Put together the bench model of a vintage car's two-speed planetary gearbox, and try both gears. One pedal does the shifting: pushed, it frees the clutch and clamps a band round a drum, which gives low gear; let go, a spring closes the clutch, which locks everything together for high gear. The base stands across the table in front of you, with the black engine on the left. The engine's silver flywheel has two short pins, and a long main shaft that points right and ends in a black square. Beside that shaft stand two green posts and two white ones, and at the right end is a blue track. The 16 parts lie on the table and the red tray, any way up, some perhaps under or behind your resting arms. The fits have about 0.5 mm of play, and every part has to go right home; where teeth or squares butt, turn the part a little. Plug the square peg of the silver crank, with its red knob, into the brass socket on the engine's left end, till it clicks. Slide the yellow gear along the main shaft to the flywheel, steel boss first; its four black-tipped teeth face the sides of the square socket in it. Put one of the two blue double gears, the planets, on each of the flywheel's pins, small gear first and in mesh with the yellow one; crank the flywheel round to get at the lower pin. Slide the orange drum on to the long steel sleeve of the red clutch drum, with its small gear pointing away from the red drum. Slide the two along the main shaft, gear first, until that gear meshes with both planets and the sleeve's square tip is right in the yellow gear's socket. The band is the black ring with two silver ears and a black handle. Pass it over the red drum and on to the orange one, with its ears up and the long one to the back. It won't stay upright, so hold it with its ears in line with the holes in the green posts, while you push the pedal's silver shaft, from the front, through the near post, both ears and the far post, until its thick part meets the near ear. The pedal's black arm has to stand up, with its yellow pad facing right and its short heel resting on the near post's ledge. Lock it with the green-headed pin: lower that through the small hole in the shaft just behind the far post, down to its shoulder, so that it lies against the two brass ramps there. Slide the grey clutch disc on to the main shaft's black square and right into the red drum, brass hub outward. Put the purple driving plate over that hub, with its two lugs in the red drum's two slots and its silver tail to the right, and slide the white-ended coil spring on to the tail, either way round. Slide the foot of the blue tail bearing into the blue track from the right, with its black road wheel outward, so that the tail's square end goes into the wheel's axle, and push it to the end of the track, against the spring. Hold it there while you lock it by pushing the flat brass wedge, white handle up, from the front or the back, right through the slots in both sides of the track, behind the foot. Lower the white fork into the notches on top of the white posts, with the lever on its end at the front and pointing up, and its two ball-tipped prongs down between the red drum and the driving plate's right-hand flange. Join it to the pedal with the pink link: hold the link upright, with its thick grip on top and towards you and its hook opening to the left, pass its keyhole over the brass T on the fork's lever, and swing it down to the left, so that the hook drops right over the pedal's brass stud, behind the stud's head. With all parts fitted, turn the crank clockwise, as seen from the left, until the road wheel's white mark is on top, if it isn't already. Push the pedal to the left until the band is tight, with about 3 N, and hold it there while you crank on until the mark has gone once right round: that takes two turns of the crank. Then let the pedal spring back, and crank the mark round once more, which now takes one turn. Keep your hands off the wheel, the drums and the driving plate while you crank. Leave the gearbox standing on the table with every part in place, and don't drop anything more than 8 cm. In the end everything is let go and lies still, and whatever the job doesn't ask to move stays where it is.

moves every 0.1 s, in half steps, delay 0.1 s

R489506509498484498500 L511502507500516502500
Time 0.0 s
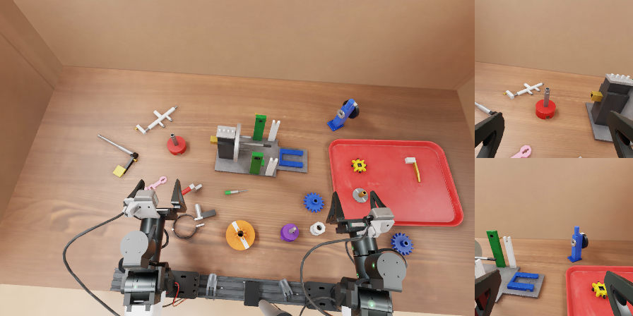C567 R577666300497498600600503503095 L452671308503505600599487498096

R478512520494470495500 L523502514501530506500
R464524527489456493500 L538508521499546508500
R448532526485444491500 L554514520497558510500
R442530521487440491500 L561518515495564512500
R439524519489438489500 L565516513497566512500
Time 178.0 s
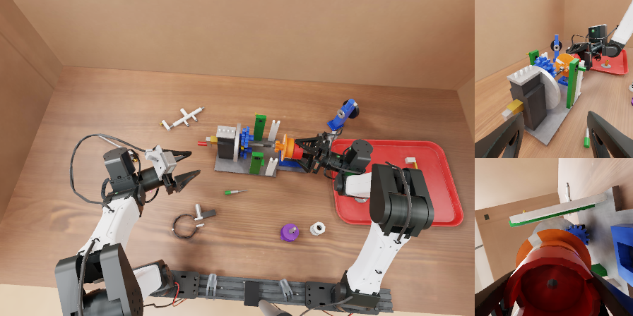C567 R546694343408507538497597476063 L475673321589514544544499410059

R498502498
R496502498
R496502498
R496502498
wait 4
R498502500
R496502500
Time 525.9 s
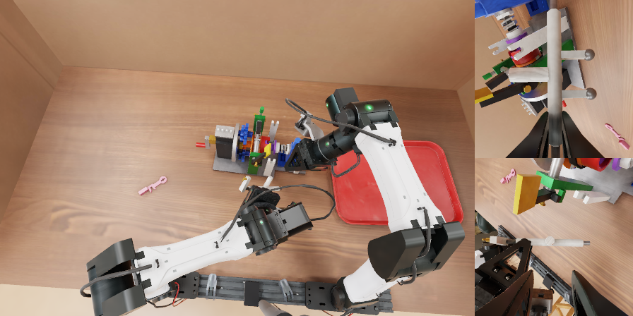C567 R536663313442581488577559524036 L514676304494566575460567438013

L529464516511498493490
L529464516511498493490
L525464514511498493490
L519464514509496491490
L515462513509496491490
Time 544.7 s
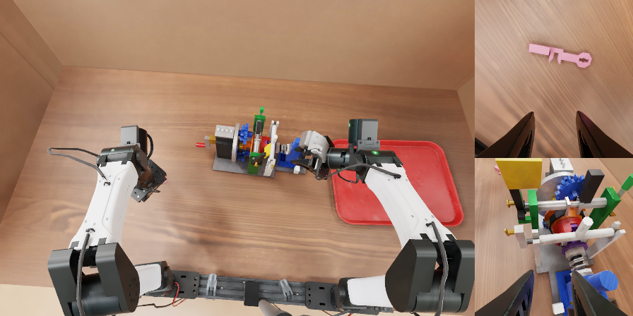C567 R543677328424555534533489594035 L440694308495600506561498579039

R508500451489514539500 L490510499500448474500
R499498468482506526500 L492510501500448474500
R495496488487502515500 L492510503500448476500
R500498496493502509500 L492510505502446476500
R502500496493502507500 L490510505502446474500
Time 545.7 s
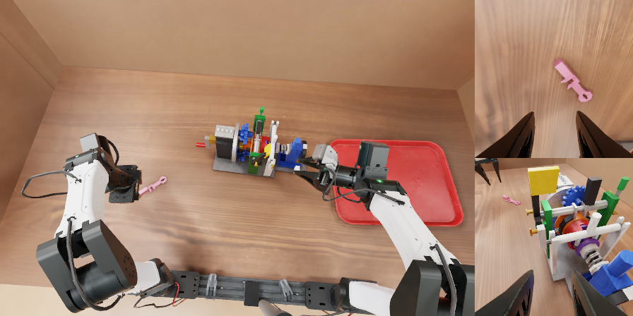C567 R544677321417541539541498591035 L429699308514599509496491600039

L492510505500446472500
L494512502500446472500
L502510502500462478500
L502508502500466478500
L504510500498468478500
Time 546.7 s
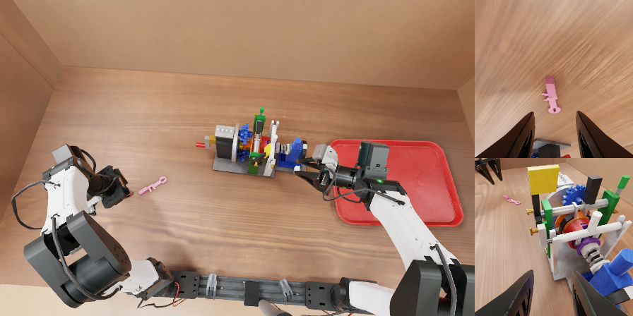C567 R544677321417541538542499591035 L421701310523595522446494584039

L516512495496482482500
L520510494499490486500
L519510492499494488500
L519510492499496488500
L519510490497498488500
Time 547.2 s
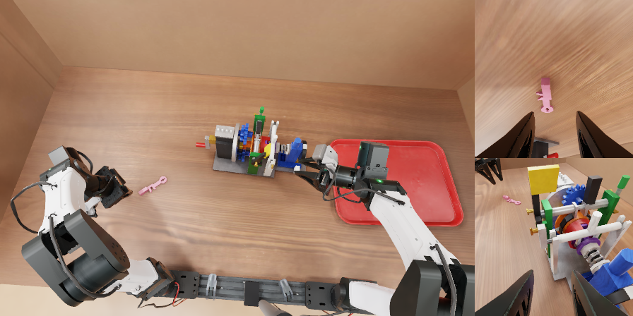C567 R544677321417541538542499591035 L420701311525594524439496579039

L517510491497498490500
L513508491497498492500
L509504493
L504502498
hold
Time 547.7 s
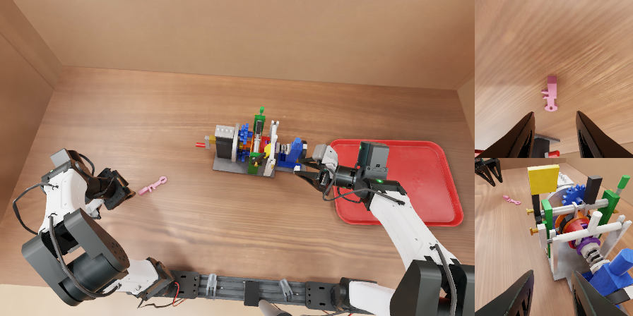C567 R544677321417541538542499591035 L422702310529593524438499578039

hold
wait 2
L510520505500502500491
L517538509500502500491
L519538506500500500495
L521534508
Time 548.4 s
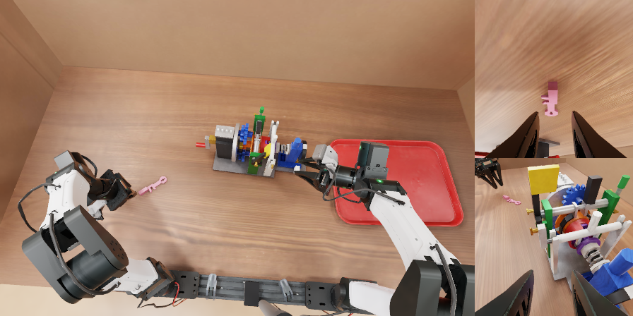C567 R544677321417541538542499591035 L422706310529593524437500578031

L517528513
L517528513
L515518509
L513514509
L509514511
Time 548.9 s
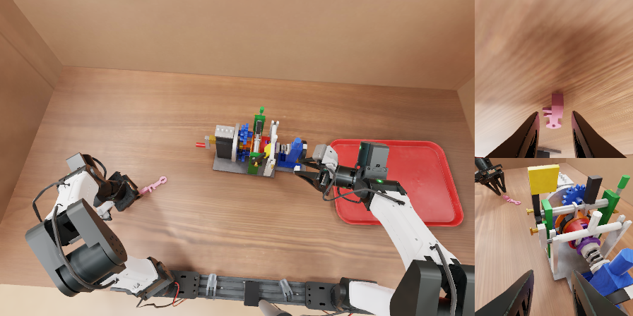C567 R544677321417541538542499591035 L425712311529593524436500577031

L511516509
L511516507
L511514509
L511516511
L509512509
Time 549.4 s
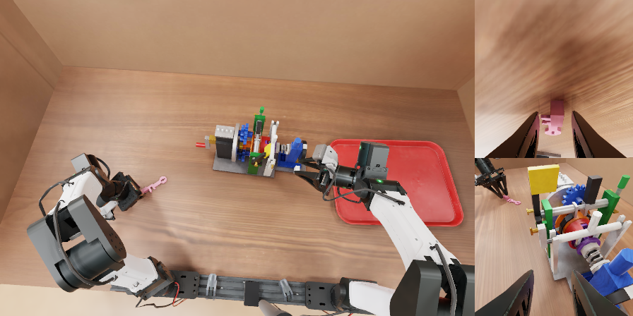C567 R544677321417541538542499591035 L426715312529593524436500577031

L506508505
L504502506
L504500506
L504500506
L505500508
L502500506
hold
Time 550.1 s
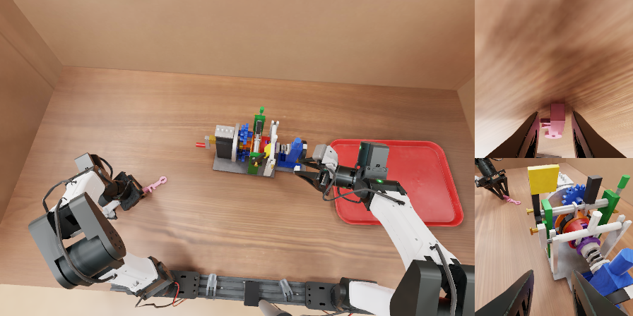C567 R544677321417541538542499591035 L427716313529593524437500577031

hold
hold
L500500500500502500469
L500500500500502500469
L500500500500502500490
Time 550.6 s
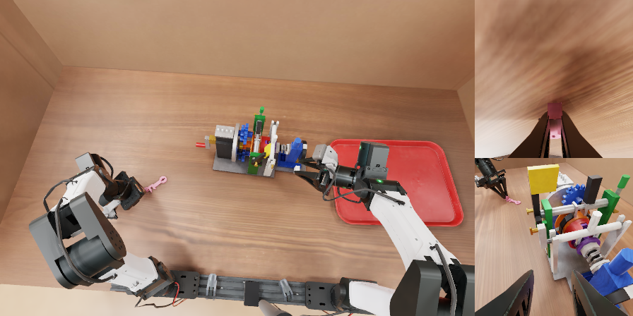C567 R544678321417541538542499591035 L427716313529593524437500578011

L500500500500500500490
L500500500500502500490
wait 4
L500476500
L500452498
L506412505505506508490
L508378519518512519490
L522388526527520530490
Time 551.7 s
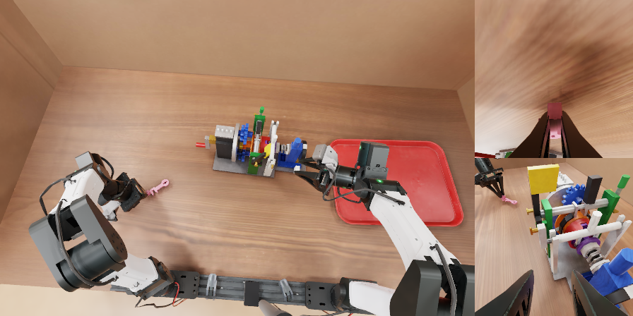C567 R544678321417541538542499591035 L430711310532593518439506579011

L534418521529526536490
L547448508523530536490
L550464494519528537490
L549470492519528537490
L548468494519528539490
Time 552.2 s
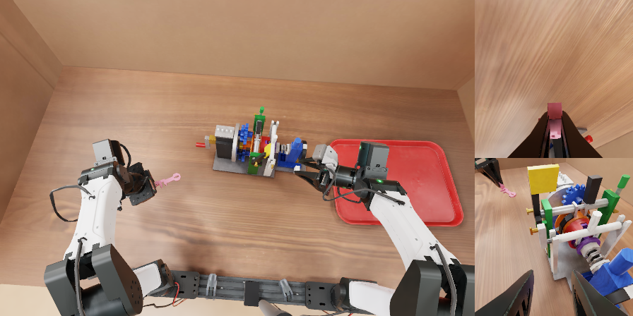C567 R544678321417541538542499591035 L442697313519594528460482590011

L546468494521526538490
L542468496521524538490
L542468494521522538490
L540468497521522538490
L538468499523520538490
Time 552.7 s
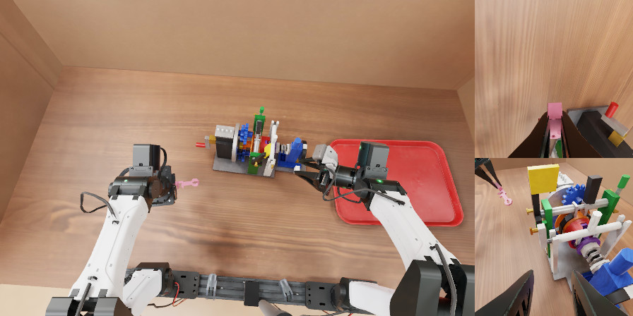C567 R544678321417541538542499591035 L455692312508593535488466593011

L538466501525520538490
L538466501525520538490
L536464501527520536490
L534462503529520536490
L537458507529520536490
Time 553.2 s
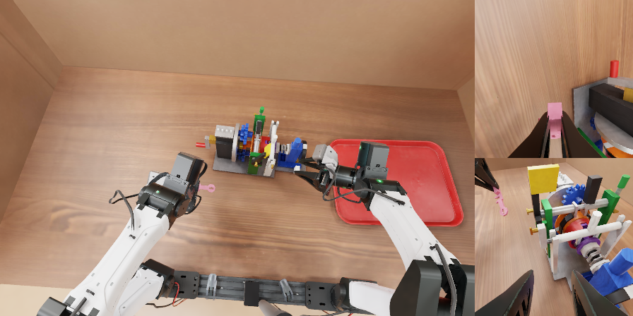C567 R544678321417541538542499591035 L469688310498589545520456588011

L539456509531520536490
L541452513531520534490
L544446516533522533490
L548440520533524533490
L550438522533526533490
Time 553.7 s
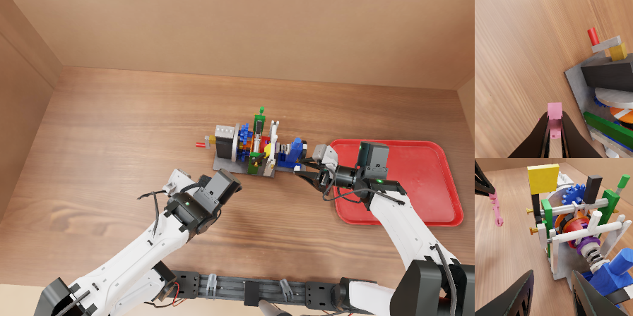C567 R544678321417541538542499591035 L480685308490582557548454574011

L552438522533526533490
L554438520533528531490
L556436517533528531490
L556436517533530531490
L558436517533530533490
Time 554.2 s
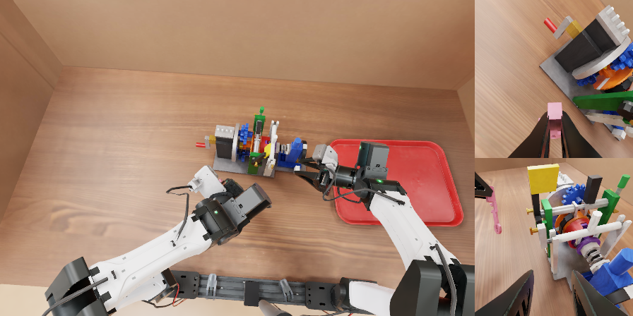C567 R544678321417541538542499591035 L495679308490570571575459551011

L557438515531530534490
L559438513531530534490
L559438513531532534490
L559436511531532536490
L557438509529532538490
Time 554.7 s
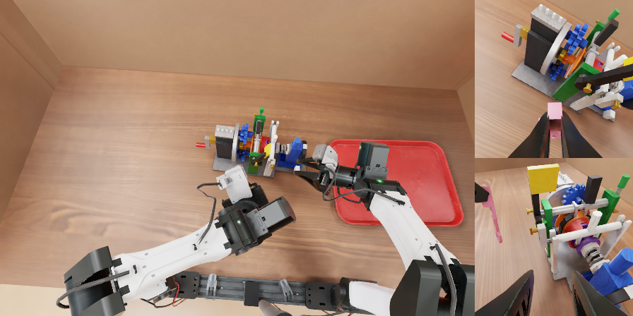C567 R544678321417541538542499591035 L509674308496557582592470526011

L559438509529532538490
L559438509527532538490
L557440507527532538490
L537450507520522528490
L531454511518518529490
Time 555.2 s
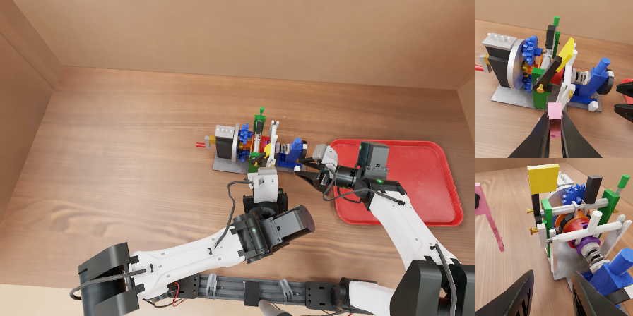C567 R544678321417541538542499591035 L522668308506545589599488500011

L531454515518516523490
L535452515518516521490
L525458512515512517490
L517462517513508511490
L510464521510502505490
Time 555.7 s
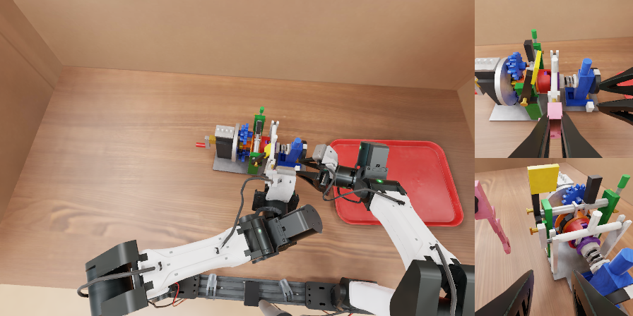C567 R544678321417541538542499591035 L528666310511541591599501488011

L506466524508500503490
L504468526508498499490
L503468530506498498490
L501470530506496496490
L500470526505498494490
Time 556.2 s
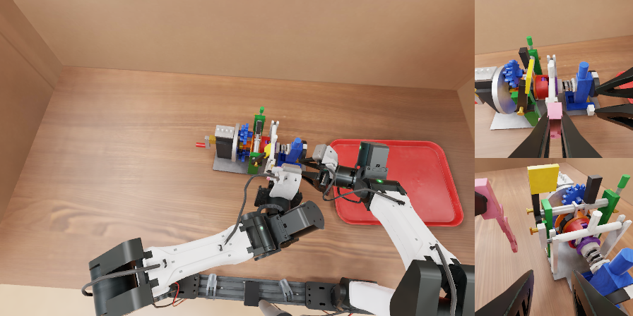C567 R544678321417541538542499591035 L530665312511539591599507485011

L502470520505498494490
L499472514504498496490
L497472512504496496490
L497472512503496494490
L497472512503496494490
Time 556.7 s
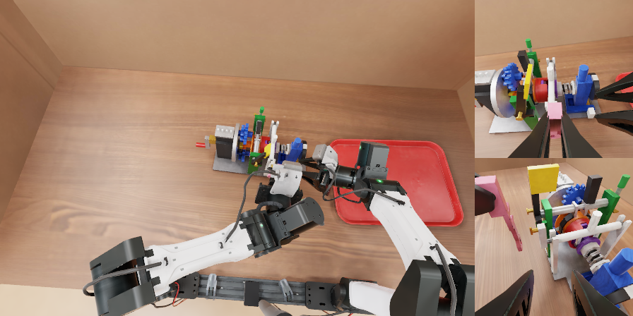C567 R544678321417541538542499591035 L530665314512538592599507484011

L497478510504496496490
L497484506
L496488502
L496492502
L496492500
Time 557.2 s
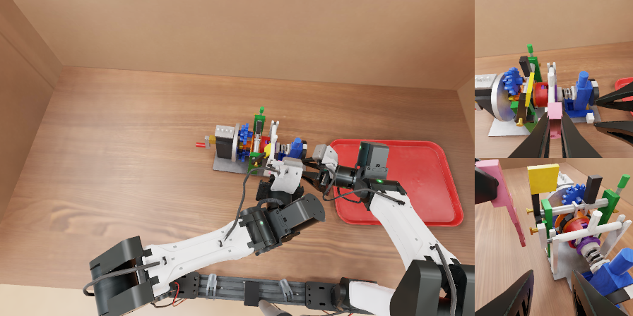C567 R544678321417541538542499591035 L530662315512537592599505486011

L496494500
L498494500
L498494500
L498494500
hold
hold
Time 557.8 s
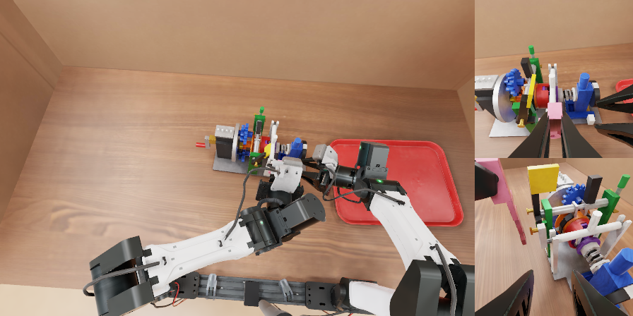C567 R544678321417541538542499591035 L530662315511537592599505486011

L498498502
L494498504
L495498506
L497500508
L502502504
L506504501
L508504499
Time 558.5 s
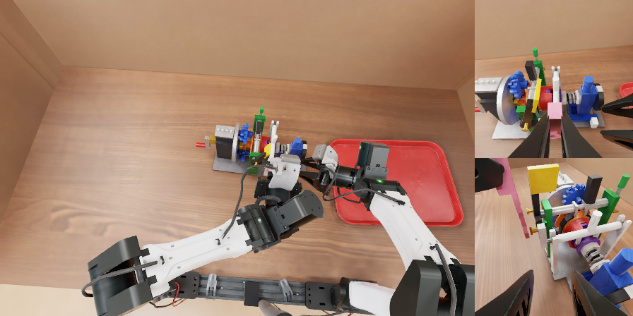C567 R544678321417541538542499591035 L529661317510536593599505488011

L508504499
L508504499
L508504499
L508504499
L508504499
L506504499
L504506500
L504504500
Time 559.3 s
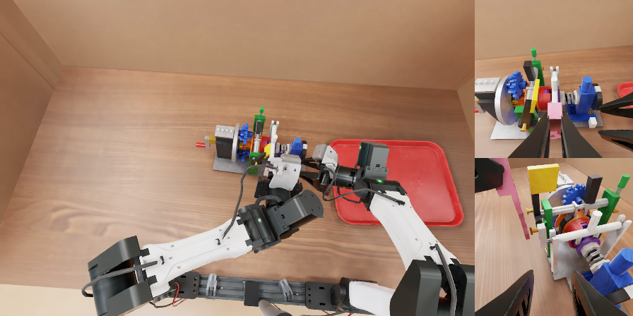C567 R544678321417541538542499591035 L529661317511536593599505487011

L502504500
L500506500
L500504500
L500504500
L500504500
L500504500
L500504500
L500504500
L500504500
L500504500
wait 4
L498502502
L498502504
L498502504
L499502506
L499502506
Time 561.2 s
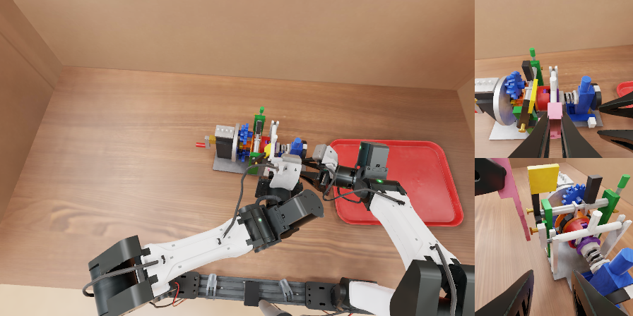C567 R544678321417541538542499591035 L530661317511536592599505486011

L501502508
L501502508
L501500508
L502498506
L502498506
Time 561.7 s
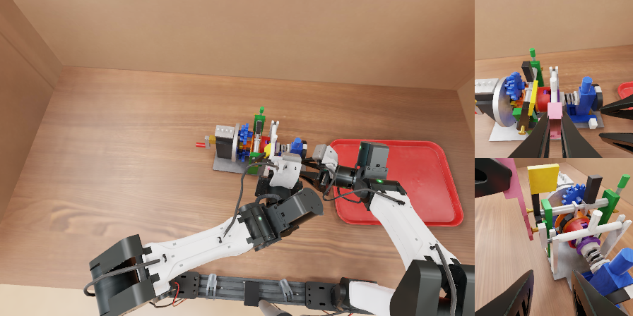C567 R544678321417541538542499591035 L530662318511536593599505486011

L502498506
L502498504
L500498504
L500500504
L500500504
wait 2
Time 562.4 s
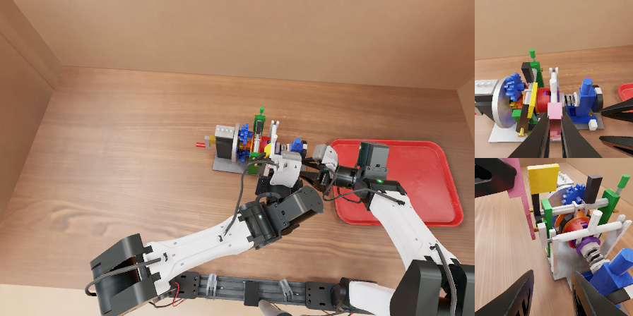C567 R544678321417541538542499591035 L530662319511536592599505487011

hold
L500500500
L498502504
L499502506
L499502506
L500502504
hold
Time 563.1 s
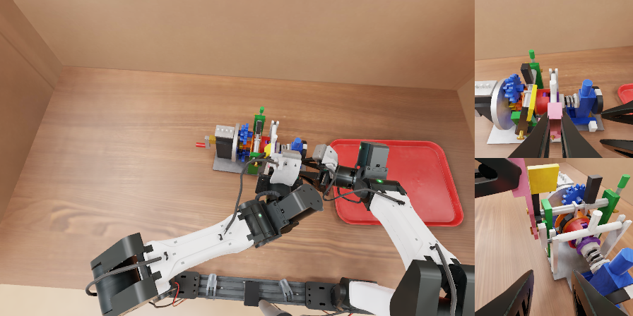C567 R544678321417541538542499591035 L530662319511536592599504486011

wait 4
L496502500
L492504499500500496490
L488504497499500492490
L482506496499500490490
L473508494501498486490
